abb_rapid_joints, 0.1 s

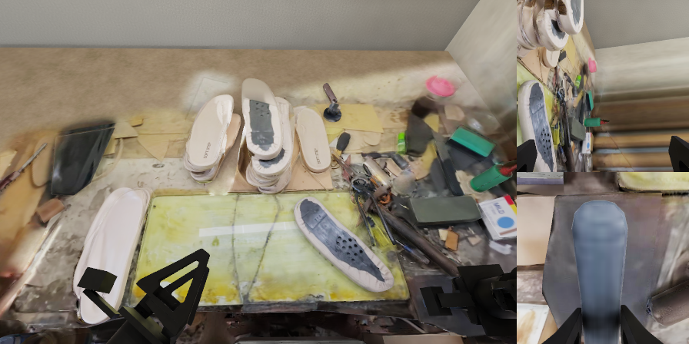R joints 12 -50 32 124 66 -45 91, 275 -251 60, 0 -17 -99, 100 2 0, 26. L joints -50 13 16 -129 93 37 11, 312 231 230, 82 -57 -10, 0 -18 98, 89. Camera 250 156 585, 52 -2 -85, -1 -100 1
T_ROB_R: MoveAbsJ [11.7,-49.8,32.3,124.2,66.2,-45.3,90.7], vmax, fine, tool0;
T_ROB_R: g_MoveTo 26.0;
T_ROB_L: MoveAbsJ [-49.8,13.0,15.6,-129.4,92.6,36.7,11.3], vmax, fine, tool0;
T_ROB_L: g_MoveTo 88.6;

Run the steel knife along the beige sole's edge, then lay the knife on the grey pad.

T_ROB_R: MoveAbsJ [12.6,-49.3,31.9,122.2,65.4,-44.2,88.0], vmax, fine, tool0;
T_ROB_R: g_MoveTo 0.0;
T_ROB_L: g_MoveTo 89.7;
